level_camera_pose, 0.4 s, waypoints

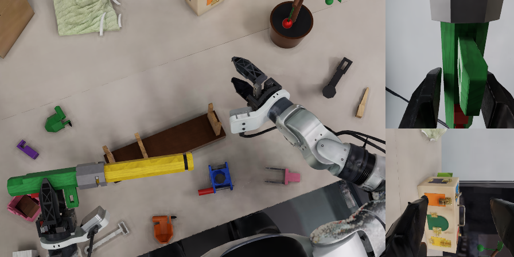R 87 761 350, -64 20 74, -10 -98 18, 61. L -241 723 131, -13 -51 85, -11 86 50, 30. Camera 940, 0 96 30, 100 0 0
R522690337436520574490402518061 L440681283487449585489586550030

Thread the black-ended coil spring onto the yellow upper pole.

R534700340453548574507419558061 L440681283487449585489586550000
